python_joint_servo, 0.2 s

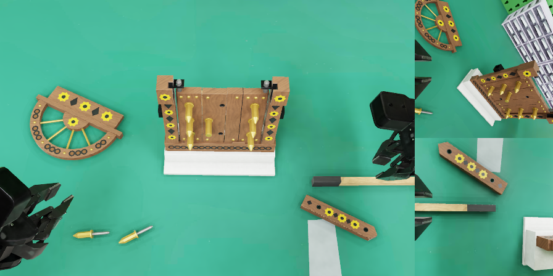R joints -64 -43 86 -65 -17 12 63, 531 -251 62, -1 36 -93, 100 3 0, 25. L joints -49 93 -83 -131 58 11 9, 415 271 184, 71 -40 -58, -62 -75 -24, 20. Camera 140 55 832, 50 0 -86, 1 -100 0
right.servo_j([-1.115, -0.751, 1.503, -1.132, -0.303, 0.207, 1.094])
right.gripper.move(0.025)
left.servo_j([-0.850, 1.624, -1.453, -2.285, 1.019, 0.196, 0.163])
left.gripper.move(0.020)

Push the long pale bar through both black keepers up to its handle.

left.servo_j([-0.854, 1.631, -1.460, -2.288, 1.050, 0.185, 0.155])
